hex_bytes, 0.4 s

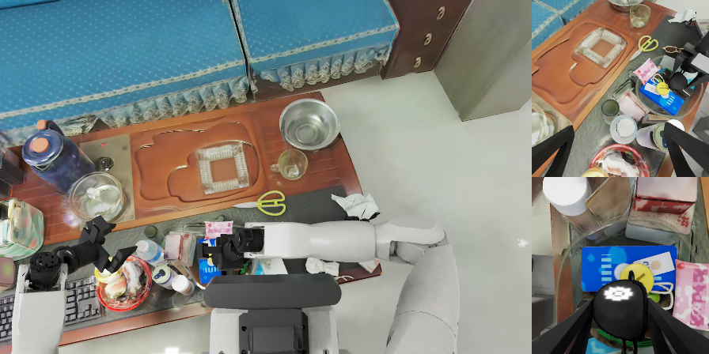R -163 1175 255, -48 87 -4, -11 -1 99, 53. L -403 987 270, 51 67 53, 72 0 -69, 90. Camera 1307, -2 91 41, 100 2 0

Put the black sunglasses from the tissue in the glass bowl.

8C578395C7FC8197F77B780080080080080080001B
